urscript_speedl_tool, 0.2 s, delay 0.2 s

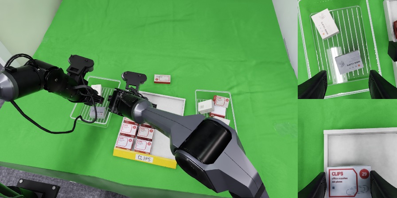R -48 639 375, 10 86 51, 98 2 -22, 50. L -200 561 348, 14 94 32, 93 -1 -37, 48. Camera 689, 0 85 52, 100 0 0

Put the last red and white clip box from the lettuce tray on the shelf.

speedl(in_tool([0.000, 0.000, -0.001, 0.00, 0.00, 0.00]), a=5) # right
rq_move(145) # right
speedl(in_tool([0.000, 0.000, 0.000, 0.00, 0.00, 0.00]), a=5) # left
rq_move(129) # left
